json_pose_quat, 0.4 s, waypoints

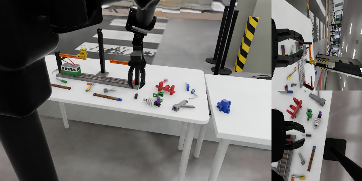R 460 -294 61, -11 0 -99, -10 100 1, 29. L 442 275 204, 93 -24 -26, -25 -97 0, 36. Camera -420 -484 559, 84 19 -50, 22 -98 1
{"right": {"position": [0.460, -0.294, 0.061], "rotation": [0.053, 0.049, -0.997, -0.001], "gripper": 0.029}, "left": {"position": [0.442, 0.275, 0.204], "rotation": [0.078, 0.787, -0.100, 0.603], "gripper": 0.036}}

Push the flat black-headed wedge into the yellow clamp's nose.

{"right": {"position": [0.455, -0.297, 0.021], "rotation": [0.085, 0.036, -0.996, 0.002]}, "left": {"position": [0.442, 0.275, 0.203], "rotation": [0.079, 0.788, -0.099, 0.603]}}
